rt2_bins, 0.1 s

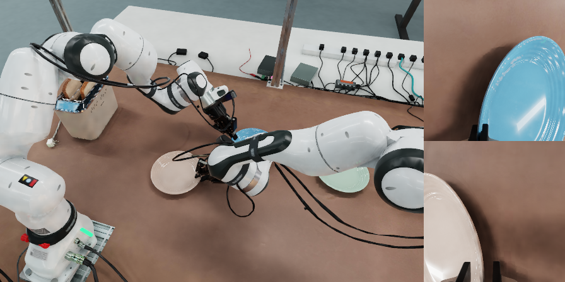R 327 190 27, 0 63 -78, 0 -78 -63, 24. L 543 113 40, -21 -63 -75, -23 -71 66, 6. Camera -185 -17 894, 61 19 -77, 28 -96 -1

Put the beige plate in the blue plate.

0 128 128 128 128 128 128 185 128 128 127 128 128 128 255
